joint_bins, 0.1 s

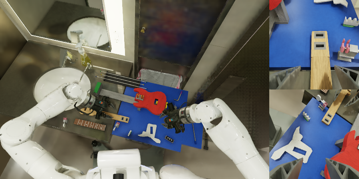R joints -66 30 76 -125 56 -3 68, 285 -198 221, 12 51 -85, 93 25 28, 28. L joints -19 -40 41 -89 -60 -8 -61, 386 80 51, -18 -67 -72, -96 27 -1, 51. Camera 40 -39 1083, 44 -2 -90, -2 -100 1

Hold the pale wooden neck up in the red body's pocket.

128 128 128 128 128 128 128 86 130 130 128 129 128 125 128 155
